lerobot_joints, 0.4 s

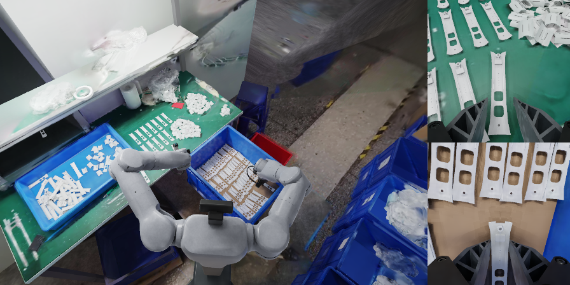R joints -6 -59 -51 -66 77 39 12, 452 -302 119, 8 -18 -98, 79 -58 17, 18. L joints 159 52 -126 -102 -154 -18 50, 520 254 312, 57 29 -77, 45 -89 0, 29. Camera -178 4 1506, 56 2 -83, 6 -100 1
{"right_j1.pos": -6.3, "right_j2.pos": -58.6, "right_j3.pos": -51.1, "right_j4.pos": -65.8, "right_j5.pos": 77.4, "right_j6.pos": 38.7, "right_j7.pos": 12.0, "right_grip.pos": 22, "left_j1.pos": 158.8, "left_j2.pos": 52.2, "left_j3.pos": -126.1, "left_j4.pos": -102.1, "left_j5.pos": -153.7, "left_j6.pos": -18.0, "left_j7.pos": 50.2, "left_grip.pos": 37}

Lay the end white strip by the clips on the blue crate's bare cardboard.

{"right_j1.pos": -7.0, "right_j2.pos": -59.0, "right_j3.pos": -51.0, "right_j4.pos": -65.0, "right_j5.pos": 77.4, "right_j6.pos": 38.5, "right_j7.pos": 12.0, "right_grip.pos": 0, "left_j1.pos": 159.3, "left_j2.pos": 52.4, "left_j3.pos": -126.1, "left_j4.pos": -101.9, "left_j5.pos": -153.6, "left_j6.pos": -18.3, "left_j7.pos": 50.0, "left_grip.pos": 38}
